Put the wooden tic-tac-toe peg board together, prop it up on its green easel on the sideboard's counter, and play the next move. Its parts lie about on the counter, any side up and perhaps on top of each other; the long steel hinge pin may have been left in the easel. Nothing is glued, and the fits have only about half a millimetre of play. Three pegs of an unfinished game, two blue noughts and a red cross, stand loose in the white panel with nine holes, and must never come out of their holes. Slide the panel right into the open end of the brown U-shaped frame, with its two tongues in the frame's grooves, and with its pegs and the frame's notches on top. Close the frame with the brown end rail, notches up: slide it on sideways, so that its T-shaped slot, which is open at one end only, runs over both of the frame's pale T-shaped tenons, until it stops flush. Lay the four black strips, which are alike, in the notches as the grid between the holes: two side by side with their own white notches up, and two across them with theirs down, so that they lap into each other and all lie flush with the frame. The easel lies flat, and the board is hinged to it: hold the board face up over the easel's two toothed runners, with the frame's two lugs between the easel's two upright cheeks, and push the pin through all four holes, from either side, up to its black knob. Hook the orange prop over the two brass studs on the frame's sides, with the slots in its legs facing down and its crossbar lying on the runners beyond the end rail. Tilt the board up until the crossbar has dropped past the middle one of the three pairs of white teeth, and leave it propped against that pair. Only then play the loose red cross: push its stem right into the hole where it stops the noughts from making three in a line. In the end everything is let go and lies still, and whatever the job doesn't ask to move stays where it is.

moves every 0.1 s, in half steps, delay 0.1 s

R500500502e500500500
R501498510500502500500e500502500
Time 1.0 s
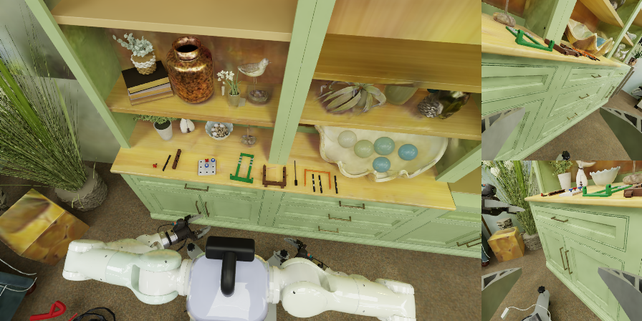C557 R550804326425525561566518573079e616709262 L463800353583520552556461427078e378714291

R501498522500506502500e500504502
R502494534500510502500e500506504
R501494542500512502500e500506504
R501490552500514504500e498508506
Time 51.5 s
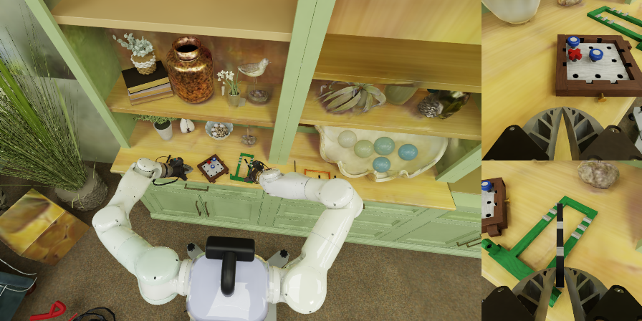C557 R515789417471575560590500543007e579683332 L438796425559566546563499422000e392717319

R379504521502480502494
R375506523500480502494
R379508525500480500494
R381508525502482500494
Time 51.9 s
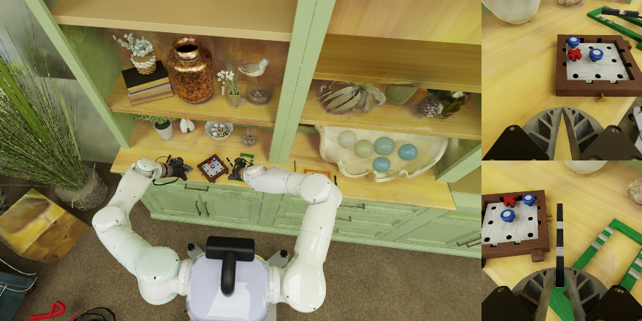C557 R490790421463575555583500556007e566687338 L439796425559566546563499422000e392717319

R405508522502486500494
R425508517502488502494
R459512512502494500494
R478520505
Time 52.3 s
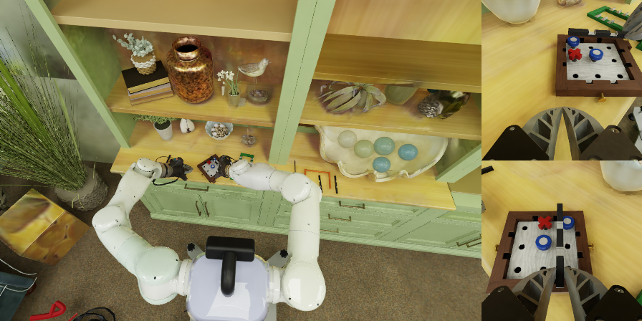C557 R475792425458574553578500562007e554692341 L438796425559566546563499422000e392717319

R490514501
R496506500
hold
hold
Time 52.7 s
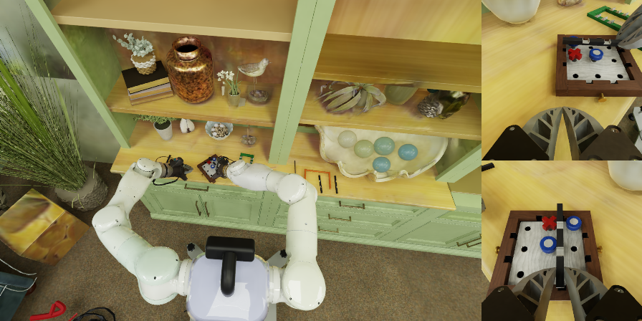C557 R474794425458574553578499562007e552694342 L439796425559566546563499422000e392717319

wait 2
R500504500500498502494
R502508502
R504510504498500502494
R504510504
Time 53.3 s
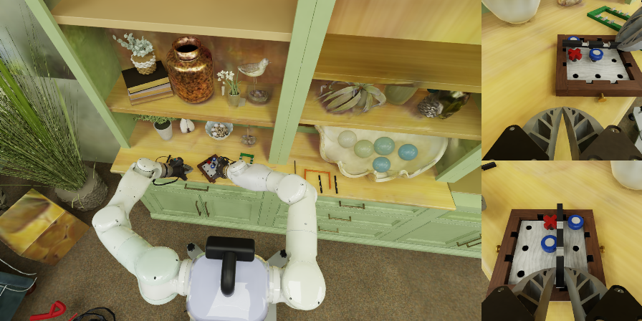C557 R474795425457574552578501563007e552695342 L439796425559566546563499422000e392717319

R504508502
R502508500
R500506502
R500506502
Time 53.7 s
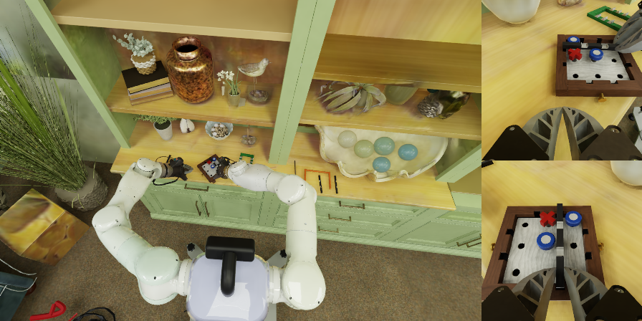C557 R474797425457574552578501563007e552696342 L438796425559566546563499422000e392717319

R500506500
R502506498
R502504496
R502502496498500500494
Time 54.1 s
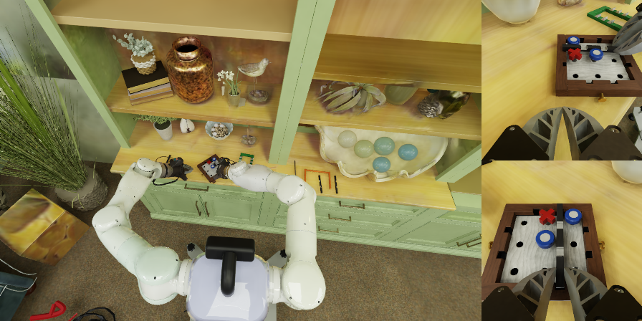C557 R474798425457574552578501563007e551697342 L439796425559566546563499422000e392717319

R502504498496500498494
R502504500494500496494
R502504500494502496494
hold
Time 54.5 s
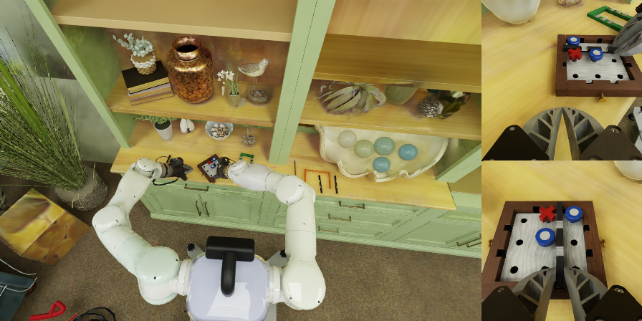C557 R474798425458576550578502563007e551696342 L439796425559566546563499422000e392717319

hold
hold
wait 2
R500494500
R500486500
